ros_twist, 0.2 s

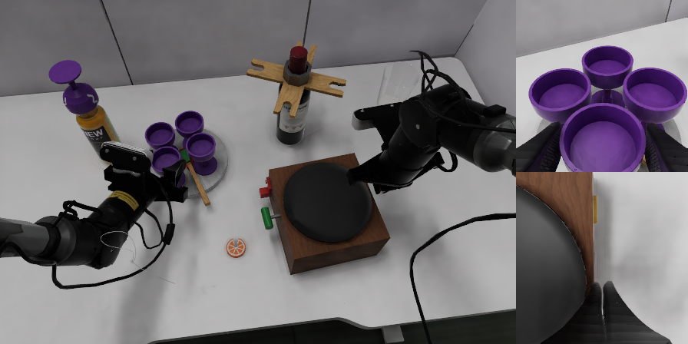R 309 -236 122, 13 1 -99, 12 -99 0, 0. L 412 130 93, 83 -36 -44, -40 -92 0, 55. Camera 17 1 694, 51 -5 -86, -10 -99 0

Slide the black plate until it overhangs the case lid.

right_twist: {linear: {x: 0.004, y: -0.001, z: -0.055}, angular: {x: 0.00, y: 0.00, z: 0.00}}
right_gripper: {position: 0.000}
left_twist: {linear: {x: 0.010, y: -0.011, z: -0.010}, angular: {x: 0.00, y: 0.00, z: 0.00}}
left_gripper: {position: 0.045}
